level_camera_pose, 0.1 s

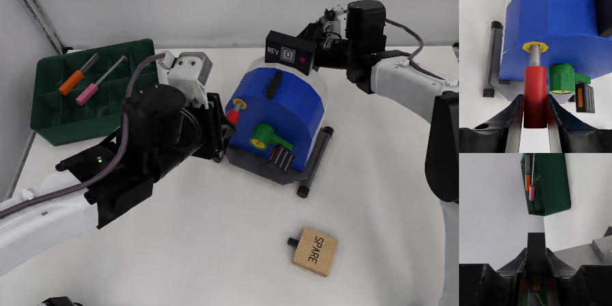R 60 532 530, -87 26 43, 24 97 -11, 16. L -35 489 336, 48 41 77, 87 -29 -39, 22. Camera 703, -5 86 50, 100 5 0
R515633382413526543524597489016 L491622334548541577587471461022

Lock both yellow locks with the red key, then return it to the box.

R515633382413526543524597489003 L491622335539542582591494460000
